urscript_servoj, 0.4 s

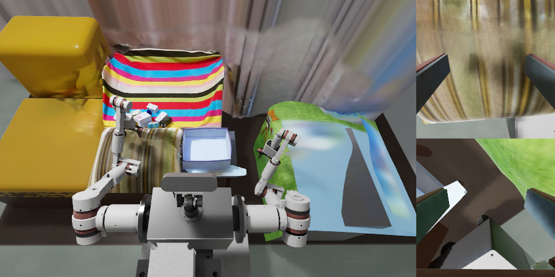R joints 132 -89 -72 -110 -22 149 9, 394 -399 91, 0 0 -100, -67 -74 0, 78. L joints -132 -90 104 -106 -15 144 -18, 521 371 169, 4 -1 -100, -9 -100 0, 78. Camera -192 -36 1284, 53 -2 -85, 0 -100 2
servoj([2.3087, -1.5542, -1.2603, -1.9131, -0.3851, 2.6021, 0.1622]) # right
rq_move(0) # right
servoj([-2.3033, -1.5784, 1.8131, -1.8470, -0.2640, 2.5141, -0.3127]) # left
rq_move(0) # left

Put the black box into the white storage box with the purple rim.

servoj([2.3087, -1.5542, -1.2603, -1.9131, -0.3851, 2.6011, 0.1622]) # right
servoj([-2.4506, -1.6135, 1.9330, -1.4837, -0.3267, 2.2731, -0.1614]) # left
rq_move(18) # left
